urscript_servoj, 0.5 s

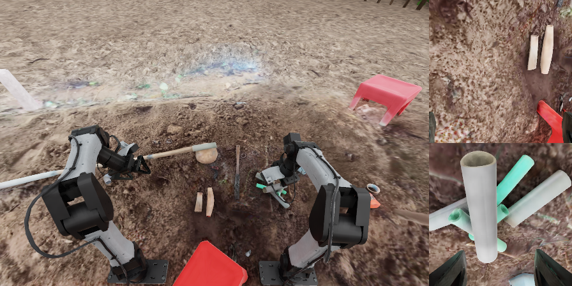R joints -4 95 74 -61 -2 -114, 326 -282 135, 14 2 -99, 93 35 14, 54. L joints 23 101 91 -88 29 25, 299 303 202, 7 -50 -86, -3 -87 50, 96. Camera -90 8 835, 66 -1 -75, 1 -100 2
servoj([-0.0628, 1.6617, 1.2876, -1.0633, -0.0299, -1.9946]) # right
rq_move(115) # right
servoj([0.3969, 1.7663, 1.5800, -1.5338, 0.5076, 0.4437]) # left
rq_move(7) # left

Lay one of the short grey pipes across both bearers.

servoj([-0.0423, 1.6765, 1.2917, -1.0730, 0.0037, -1.8510]) # right
rq_move(117) # right
rq_move(6) # left
